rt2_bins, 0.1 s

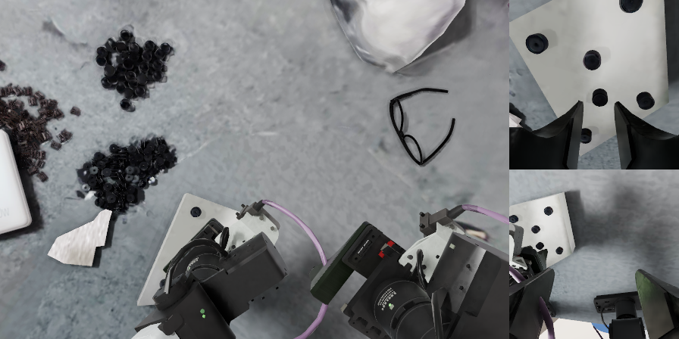R 294 -170 230, 34 -1 -94, -25 -97 -8, 87. L 263 -7 64, 35 -14 -93, -40 -92 -1, 34. Camera 285 110 749, 21 -22 -95, 29 -92 28

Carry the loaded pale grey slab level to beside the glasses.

0 132 134 119 132 132 119 0 125 130 130 124 122 125 39
